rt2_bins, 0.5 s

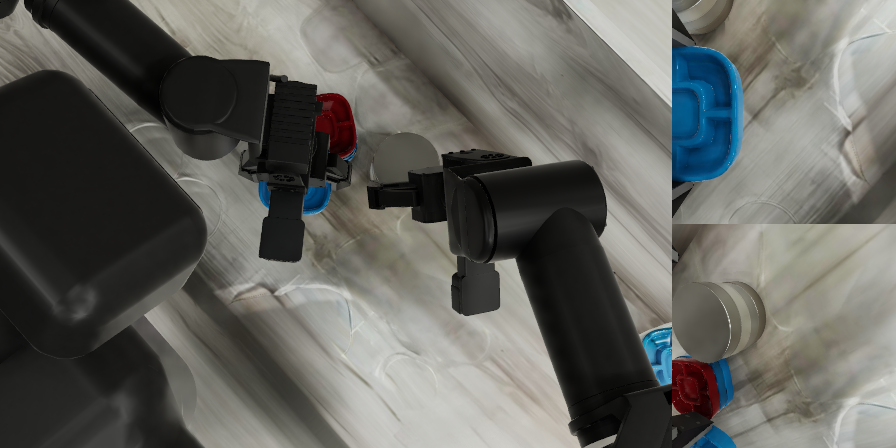R 369 -72 122, -3 43 -90, -83 49 26, 107. L 276 35 88, -1 0 -100, -66 75 1, 90. Camera 145 -180 1201, 11 12 -99, 74 -68 0

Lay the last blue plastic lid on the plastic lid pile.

0 116 111 142 176 137 123 0 174 151 134 128 126 172 76
